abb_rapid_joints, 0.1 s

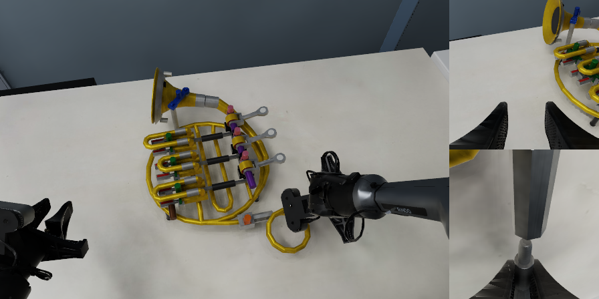R joints 32 100 -41 -47 43 -19, 280 -252 53, 31 -44 -84, 94 3 33, 11. L joints 12 47 -19 -82 20 92, 282 261 196, 86 -28 -42, -31 -95 0, 31. Camera -5 37 736, 54 -9 -83, -17 -99 0
T_ROB_R: MoveAbsJ [31.9,100.0,-40.6,-47.1,43.4,-19.3], vmax, fine, tool0;
T_ROB_R: g_MoveTo 11.4;
T_ROB_L: MoveAbsJ [12.1,46.8,-19.3,-82.2,20.0,91.8], vmax, fine, tool0;
T_ROB_L: g_MoveTo 30.7;

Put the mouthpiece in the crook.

T_ROB_R: MoveAbsJ [34.1,101.0,-42.2,-46.7,45.6,-18.8], vmax, fine, tool0;
T_ROB_R: g_MoveTo 0.0;
T_ROB_L: g_MoveTo 31.2;
